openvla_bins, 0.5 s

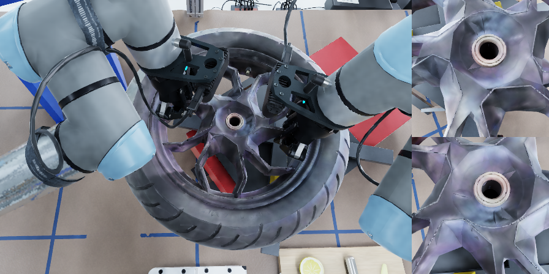R 151 0 535, -20 28 94, 29 -90 33, 14. L -38 -58 550, 18 40 90, -39 86 -31, 14. Camera 794, 1 -33 -94

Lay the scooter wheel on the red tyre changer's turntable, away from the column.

147 137 131 127 131 136 0 149 131 133 129 131 137 0
